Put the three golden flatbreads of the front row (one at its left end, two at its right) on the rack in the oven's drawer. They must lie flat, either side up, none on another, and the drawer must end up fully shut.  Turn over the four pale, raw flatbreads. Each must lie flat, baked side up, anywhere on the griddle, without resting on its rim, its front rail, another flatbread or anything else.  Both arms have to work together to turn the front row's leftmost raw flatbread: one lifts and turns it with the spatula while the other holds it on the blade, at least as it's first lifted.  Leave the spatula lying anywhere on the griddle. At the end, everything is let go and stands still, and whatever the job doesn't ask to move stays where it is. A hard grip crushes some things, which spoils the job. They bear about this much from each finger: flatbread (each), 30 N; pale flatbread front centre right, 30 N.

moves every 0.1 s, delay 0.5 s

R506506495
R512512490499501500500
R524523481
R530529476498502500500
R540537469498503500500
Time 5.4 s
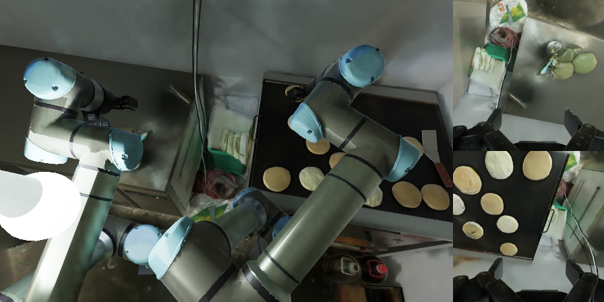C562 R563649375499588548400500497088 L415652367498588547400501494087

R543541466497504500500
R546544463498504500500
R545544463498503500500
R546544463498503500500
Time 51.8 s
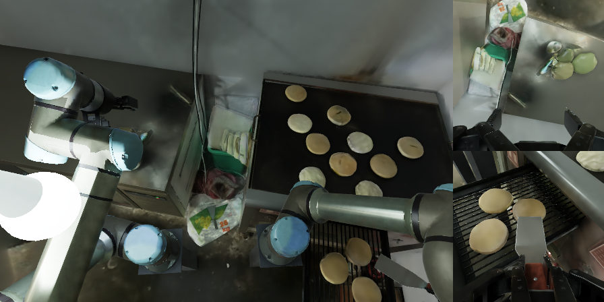C562 R683751243458584536565500576028 L415652367498588547400501494087

hold
hold
R499492505 L508505502497499499500
R497484510500498500490 L517511504495498498500
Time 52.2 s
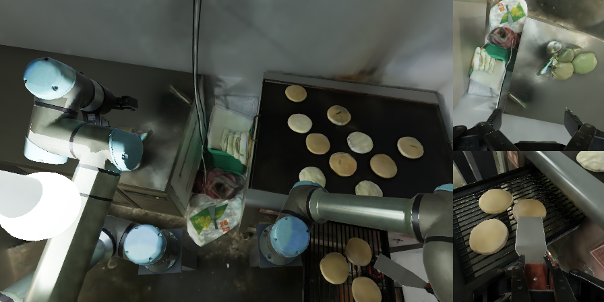C562 R683751244458583536564500576028 L415652367498588547400501494087

R493469519500497500490 L532520507490497497490
R491461525500496500490 L540526509487496496490
R488451534501496500490 L551533512483495495482
R486448540501495501490 L557537513481495494491
R482457551501494501490 L561539514480495494483
R480470558500493501490 L561539513480494494490
R478485564501492501490 L561539513480494494483
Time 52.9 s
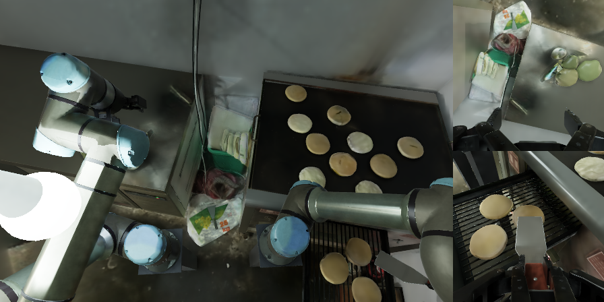C562 R681742249456583535562500579028 L425658369499593537401503490078

R477491566501491502490 L562539513480494494491
R477496567501491502490 L562539514480494493483
R477497568500491501490 L562538514480494493490
R477499567500491501490 L561538514480494494483
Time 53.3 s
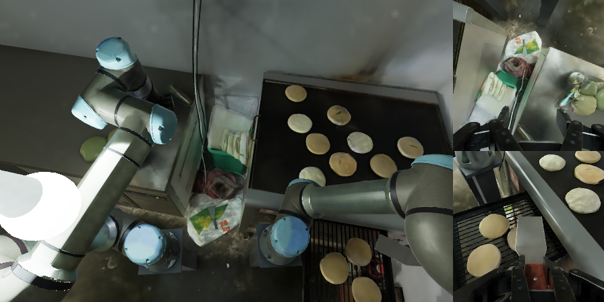C562 R676727267453582532556500583028 L447672374504599513402507482061

R477500568500491501490 L561538513480494494491
R478502567501491502490 L561539513480494494483
R478503567501492502490 L562539513480494494490
R481503559501492502490 L562539514480494494483
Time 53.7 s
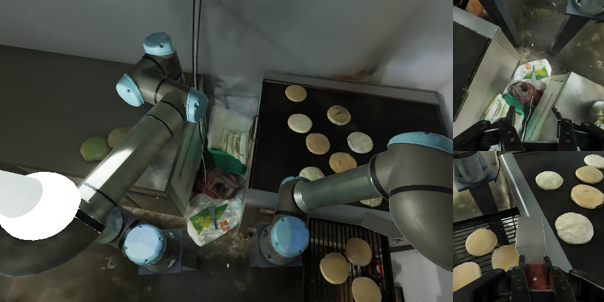C562 R668725292447581527546500589028 L469687378513598488404509472044

R482503552500493502490 L562539514480494494491
R488503538500495501490 L561538514480494494483
R491502529500497500490 L561538513480494494491
R496501514 L554534512483495494486
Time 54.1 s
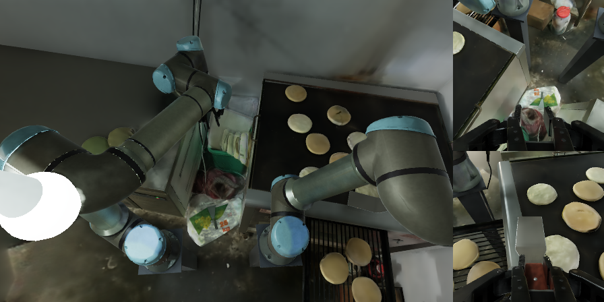C562 R660725317443579521535500594028 L492701383522591464407507463026

R498500506 L549531511485496495493
L536523508489497496491
L527518506491497498500
L512509503495498499500
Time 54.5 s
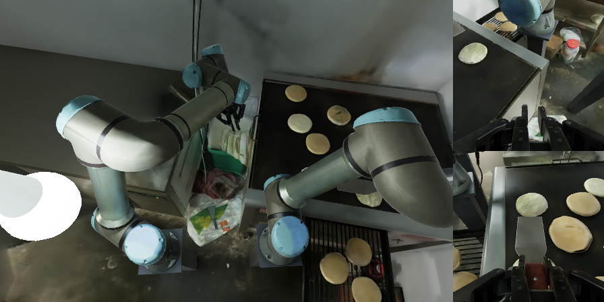C562 R655726332440578517528501596028 L515715387531577445411504454009

L506504501
hold
hold
hold
